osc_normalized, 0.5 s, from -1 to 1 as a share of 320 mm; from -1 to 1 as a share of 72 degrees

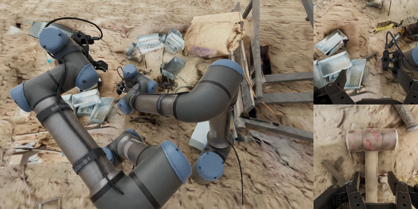R 409 148 65, 0 0 -100, 99 -13 0, 52. L 373 301 406, 47 -2 -88, -2 -100 2, 88. Camera -169 -5 977, 54 1 -84, 4 -100 1

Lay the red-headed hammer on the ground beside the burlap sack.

[-0.004, 0.002, -0.126, 0.000, 0.000, 0.000, 0.71, 0.000, 0.000, 0.000, 0.000, 0.000, 0.000, -1.00]
